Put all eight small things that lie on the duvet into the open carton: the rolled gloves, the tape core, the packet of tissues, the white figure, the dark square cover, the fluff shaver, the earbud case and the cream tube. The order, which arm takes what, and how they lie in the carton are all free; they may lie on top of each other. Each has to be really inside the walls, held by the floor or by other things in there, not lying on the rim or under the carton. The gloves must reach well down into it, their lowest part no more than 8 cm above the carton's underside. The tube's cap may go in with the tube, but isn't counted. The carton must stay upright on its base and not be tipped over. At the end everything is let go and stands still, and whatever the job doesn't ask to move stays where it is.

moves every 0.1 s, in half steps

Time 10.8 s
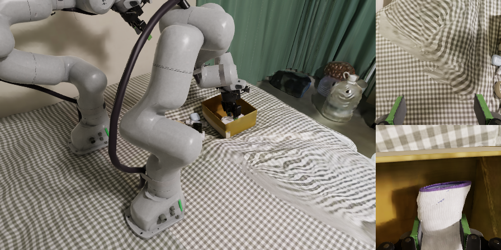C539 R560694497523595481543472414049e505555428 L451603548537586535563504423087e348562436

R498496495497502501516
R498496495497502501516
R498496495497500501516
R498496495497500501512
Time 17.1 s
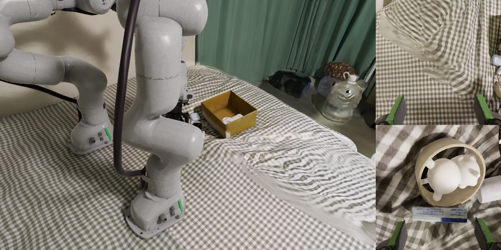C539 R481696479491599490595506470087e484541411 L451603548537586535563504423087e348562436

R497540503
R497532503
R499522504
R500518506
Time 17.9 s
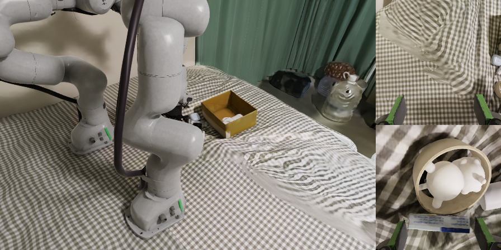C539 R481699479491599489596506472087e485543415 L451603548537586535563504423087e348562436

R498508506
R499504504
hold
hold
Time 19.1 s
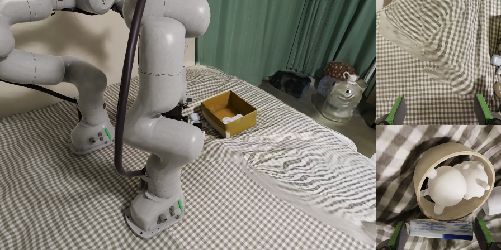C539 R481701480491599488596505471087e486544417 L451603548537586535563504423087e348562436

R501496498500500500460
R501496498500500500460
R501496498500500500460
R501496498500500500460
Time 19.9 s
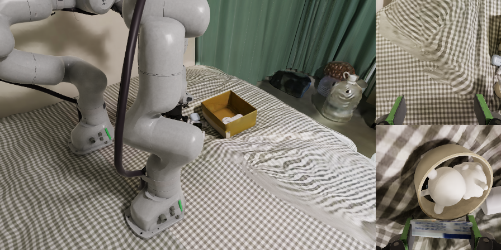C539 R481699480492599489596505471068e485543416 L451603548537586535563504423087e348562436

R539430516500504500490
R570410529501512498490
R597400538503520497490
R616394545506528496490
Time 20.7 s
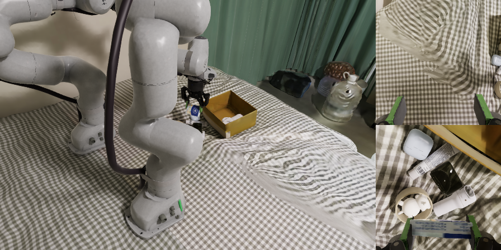C539 R511672494497600499585502447068e485538402 L451603548537586535563504423087e348562436

R640434560508548494490
R648456563510548495490
R653474566510548495490
R649502570509544499490
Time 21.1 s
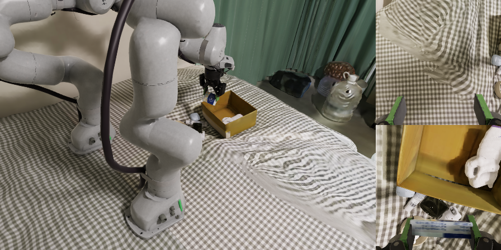C539 R532661502502600508568504427068e488539402 L451603548537586535563504423087e348562436

R647526575506542500490
R629550573506534500490
R611566571506528500490
R591580562504522501490
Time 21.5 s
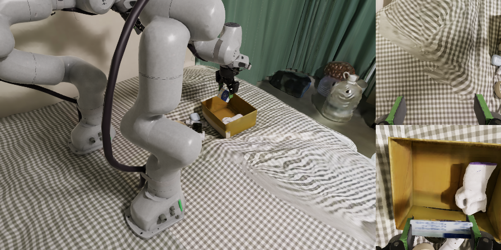C539 R549663510505599512554508416068e496543410 L451603548537586535563504423087e348562436

R576588554504518501490
R564594548504516501490
R555600543504514501490
R544606537502510501490
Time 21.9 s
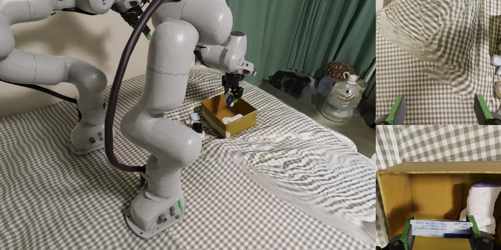C539 R557673515506599514548509413068e502548419 L451603548537586535563504423087e348562436

R539610533
R534604529
R531596526
R528584523
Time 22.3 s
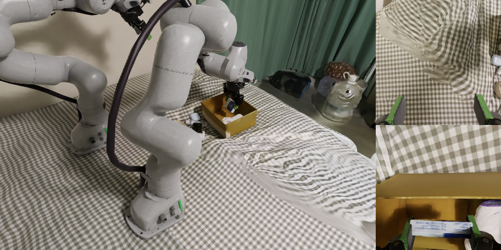C539 R560685518506599514546510412068e506554425 L451603548537586535563504423087e348562436

R525574519
R522556516
R519542513
R516532510
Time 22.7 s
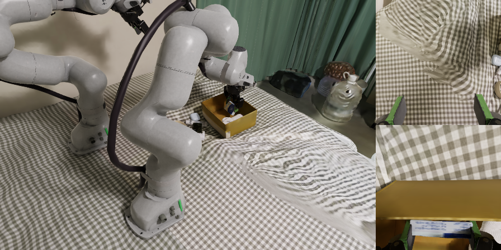C539 R561689519506599514546510412068e508557428 L451603548537586535563504423087e348562436

R514528507
R513528505
R511526504
R509522503
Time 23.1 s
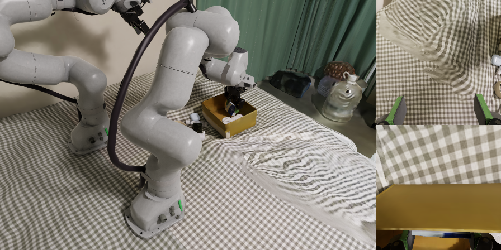C539 R562692519506599514546509412068e509559430 L451603548537586535563504423087e348562436

R508512503
R503502503
R499496502
R496492501
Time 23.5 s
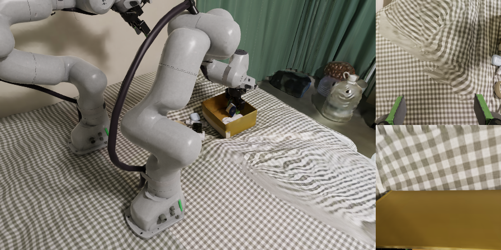C539 R564693520506599514545509411068e511560431 L451603548537586535563504423087e348562436

R494494498
R492494497
R493496495
R496496494
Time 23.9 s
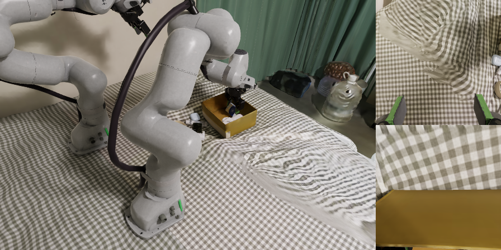C539 R563693521506599514546510412068e511560431 L451603548537586535563504423087e348562436

R496496494
R498496493
R498496495
R496496494499498502517
R496494494499498502517
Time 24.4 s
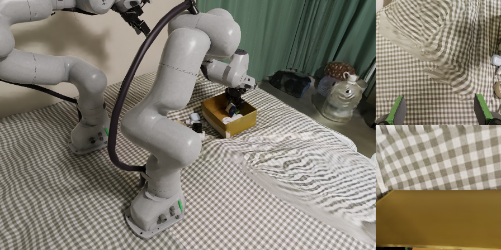C539 R563693521506599514546510412070e511560431 L451603548537586535563504423087e348562436

R496496494499498502517
R496496492500498500512
R496496494
R498498495
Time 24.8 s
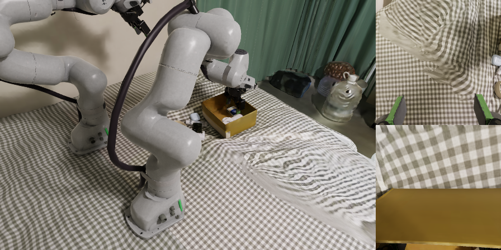C539 R563693520506599514546510412084e511560430 L451603548537586535563504423087e348562436

hold
hold
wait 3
R500484500
R499466497
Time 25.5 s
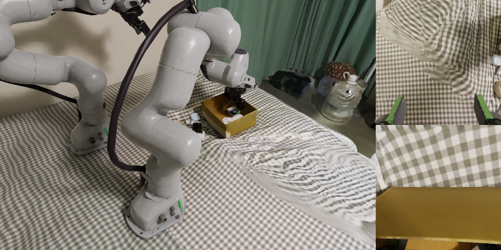C539 R563692520506599514547510412084e510559429 L451603548537586535563504423087e348562436

R491432488
R482402479
R446388460499510508500
R412384443499518515500
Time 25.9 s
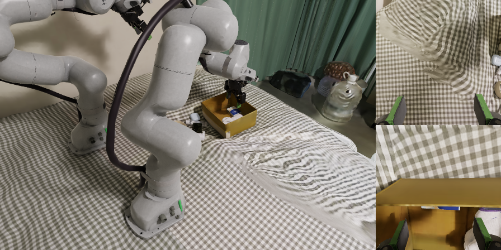C539 R561680518505599514546510412084e506553423 L451603548537586535563504423087e348562436

R370416431500532525500
R343446423500540530500
R329484419499546534500
R329506421496550535500
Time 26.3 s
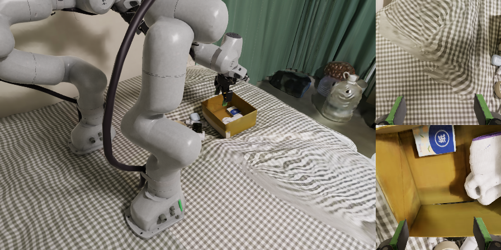C539 R539672507494599513529514405084e496543412 L451603548537586535563504423087e348562436

R330524423493554538500
R334530429491554537500
R339538433492552535500
R344540437491550533500
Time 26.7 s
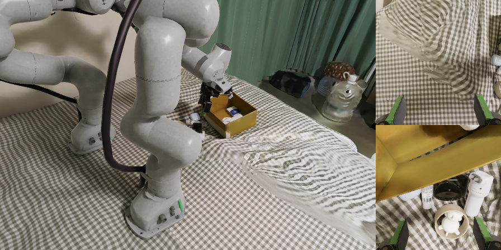C539 R514678495477597511503512401084e490540406 L451603548537586535563504423087e348562436

R362540447493544527500
R380538456493538519500
R408528472496530511500
R431520484497524508500
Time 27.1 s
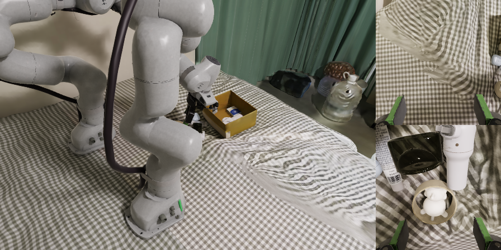C539 R496686486468594509488506401084e487539405 L451603548537586535563504423087e348562436

R460504499501518503500
R481494510504514501500
R492488516504512499500
R496486518504512499500
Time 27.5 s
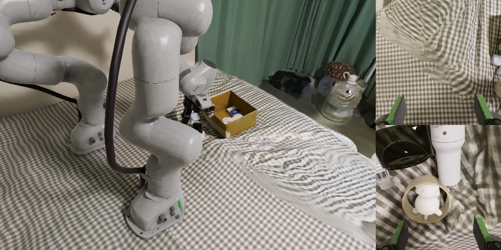C539 R493687484467594509486505401084e486539405 L451603548537586535563504423087e348562436

R496486518504510499500
R496488518504510499500
R495490515503508499500
R495492509
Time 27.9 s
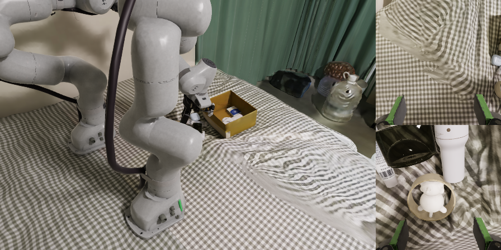C539 R492686486468594512482506402084e485539405 L451603548537586535563504423087e348562436

R496496505
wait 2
R504502499
R504502499
R504502499
hold
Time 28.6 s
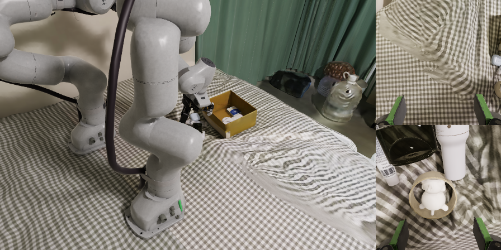C539 R492686486468594512481506402084e485539404 L451603548537586535563504423087e348562436

hold
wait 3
R495520502500500500490
R488536504500500500490
R483558507500500500491
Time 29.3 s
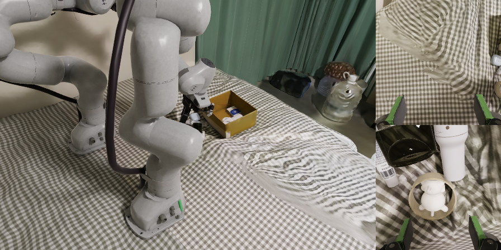C539 R492686486468594513480507402074e485539405 L451603548537586535563504423087e348562436

R475576510
R474580514
R478576515
R480566521
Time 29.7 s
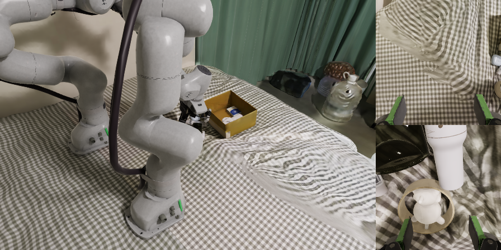C539 R489695485469594512480506402074e487541411 L451603548537586535563504423087e348562436

R482558526
R482552526
R481552525
R484542522
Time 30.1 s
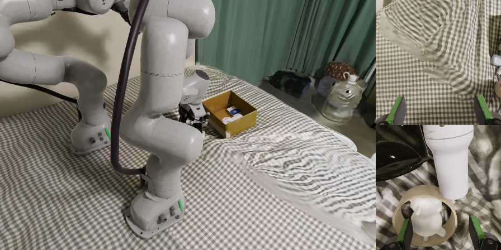C539 R488700486469594512480506402074e489544417 L451603548537586535563504423087e348562436

R486532521
R490524518
R491518518
R492516516
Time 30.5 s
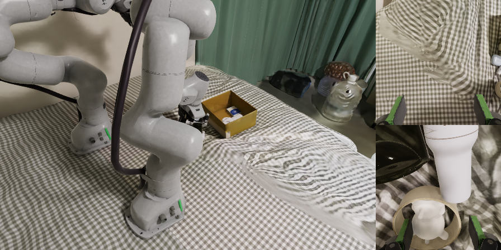C539 R487701486469594512480506402074e490545419 L451603548537586535563504423087e348562436

R492516516
R493516514
R497514509
R500510506
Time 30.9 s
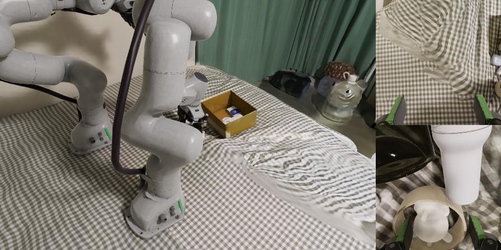C539 R486703488468594512481506402074e491546421 L451603548537586535563504423087e348562436

R501504503
hold
R502494501
R502494501
R503494499
R503494499
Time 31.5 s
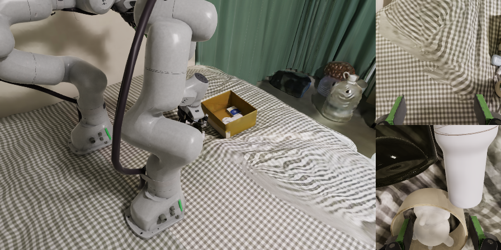C539 R486704488468594512481506402074e491547422 L451603548537586535563504423087e348562436

R501494498
R501494498
R501494498
R501494498
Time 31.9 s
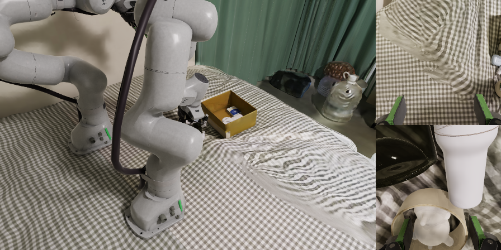C539 R486704489468594512481506402074e491547422 L451603548537586535563504423087e348562436

R501494498500500500460
R501494498500500500460
R501494498500500500460
R497496497499500502460
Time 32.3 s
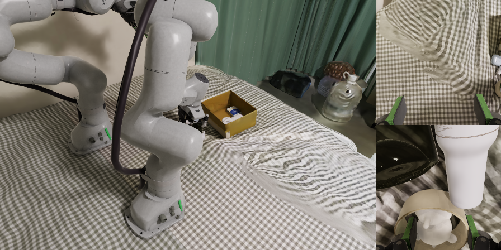C539 R487704489468594513480506402064e491547422 L451603548537586535563504423087e348562436

R497496497499500502460
R497494497499500502460
R504482495
R508470494
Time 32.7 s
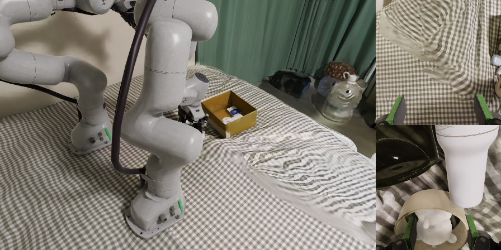C539 R486703489468594513480507402063e491547421 L451603548537586535563504423087e348562436

R530444500503490499490
R550424503504482495490
R577406510510452484490
R594396516517428476490
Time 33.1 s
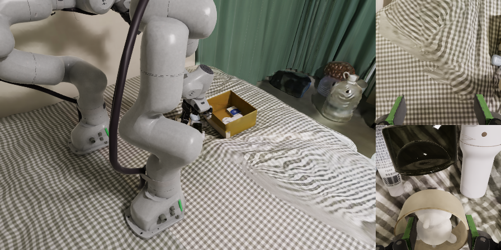C539 R493693491469594512495512401063e489543414 L451603548537586535563504423087e348562436

R596398523520408473490
R593406524521398471490
R591422526516394472490
R590434527514392471490
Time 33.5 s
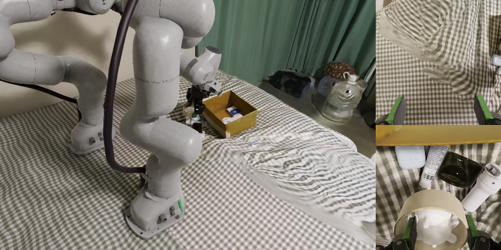C539 R506678496477597510547520414063e488539405 L451603548537586535563504423087e348562436

R591446530512390472490
R595454531510388472490
R601464533507388473490
R606472537505388474490
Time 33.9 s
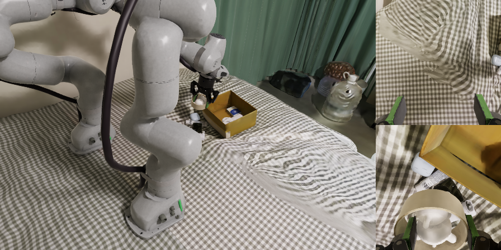C539 R518669500486599508588516456063e489539404 L451603548537586535563504423087e348562436

R614486542502388475490
R621502549498388476490
R623524554495396479490
R622540556491404482490
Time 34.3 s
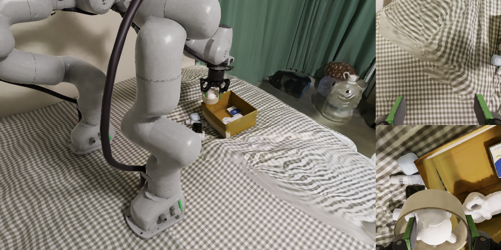C539 R533664505495600505599504511063e492541407 L451603548537586535563504423087e348562436

R606568554490420486490
R588588550491432488490
R559608542493454491490
R540618537494472494490
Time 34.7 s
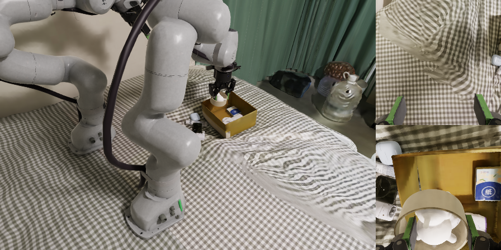C539 R542672509498600502591501541063e500546416 L451603548537586535563504423087e348562436

R529624533496486494490
R523624531498492495490
R519616530498494495490
R518608528498496493490
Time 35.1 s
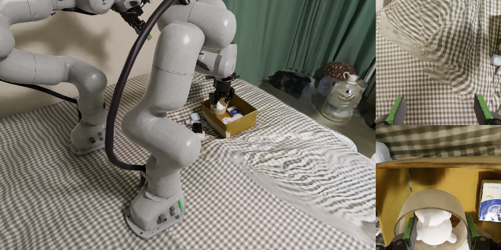C539 R543686511498600501589502545063e505552423 L451603548537586535563504423087e348562436

R517592525498496493490
R517582523498498493490
R516562521498498493490
R517546517498500493490
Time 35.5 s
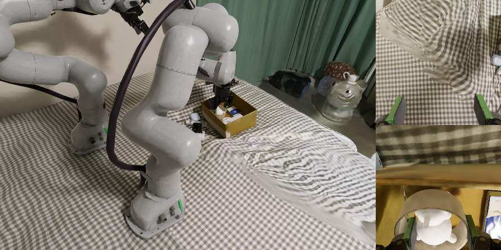C539 R543693513497600501589502546063e508556427 L451603548537586535563504423087e348562436

R518536515498500493490
R517532512498500493490
R515532512498500493490
R515532512498500493490
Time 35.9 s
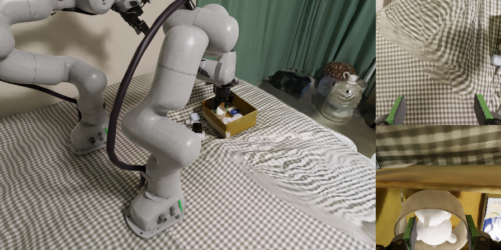C539 R544694513498600501589501546063e508557428 L451603548537586535563504423087e348562436

R511532510498500493490
R507524509
R504514506
R503502503
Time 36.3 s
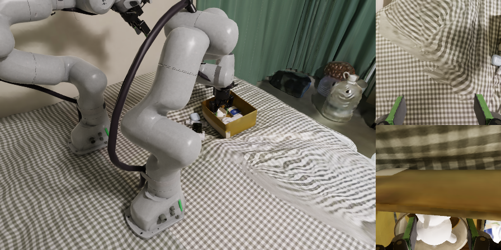C539 R545699515501600500589499546063e509559430 L451603548537586535563504423087e348562436

R502494501
R501492496
R499492496
R498494493
R498494493
R498494493
R498494493
R498494493
R498494493
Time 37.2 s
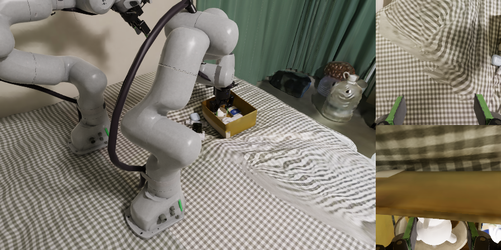C539 R546698515501600500589499546063e509560431 L451603548537586535563504423087e348562436

R498494493500500500514
R498494493499500502508
R496496492499500502508
R498498493
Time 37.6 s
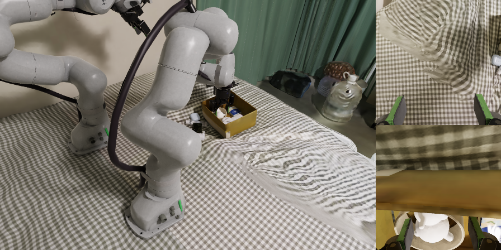C539 R546697515501600501589498546072e509559430 L451603548537586535563504423087e348562436

R496500494
R495502496
R496502499
R496502501
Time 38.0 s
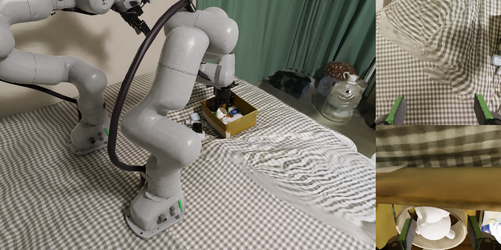C539 R546697514501600500589499546071e509559430 L451603548537586535563504423087e348562436

R497502503
R497500503
R499500504
hold
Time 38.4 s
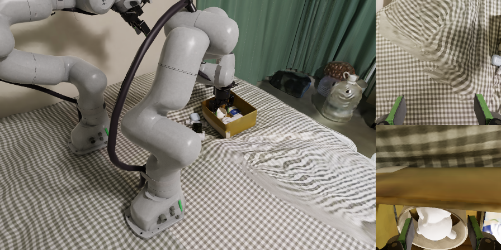C539 R545697514501600500589499546071e509559430 L451603548537586535563504423087e348562436

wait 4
R499486504
R499470504
R497438501
R496410499
